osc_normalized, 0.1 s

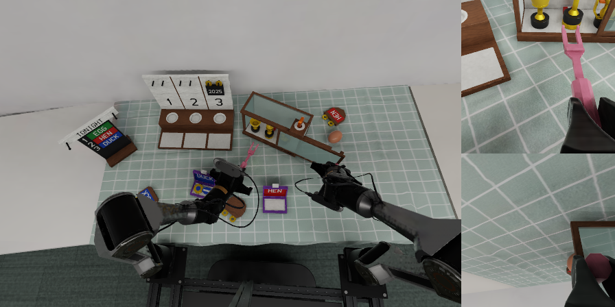R 265 -253 87, 50 -27 -82, 47 88 0, 20. L 275 48 68, 72 -38 -58, -47 -88 0, 16. Camera 0 0 850, 39 10 -91, 2 -100 -9

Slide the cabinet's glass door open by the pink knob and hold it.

[-0.009, -0.020, 0.000, 0.000, 0.000, 0.000, 1.00, 0.000, 0.000, 0.000, 0.000, 0.000, 0.000, 1.00]
